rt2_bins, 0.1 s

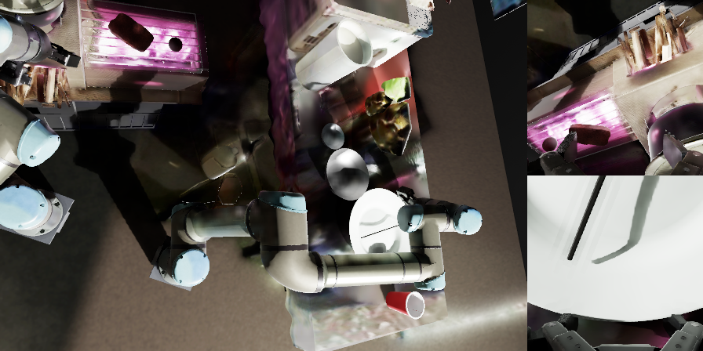R 446 -829 439, 34 -19 -92, 48 88 0, 88. L 369 320 419, 49 1 -87, -2 100 0, 88. Camera 0 8 1276, 33 -32 -89, 32 -85 42

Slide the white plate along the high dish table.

0 125 129 128 128 128 126 0 128 128 128 128 128 128 0
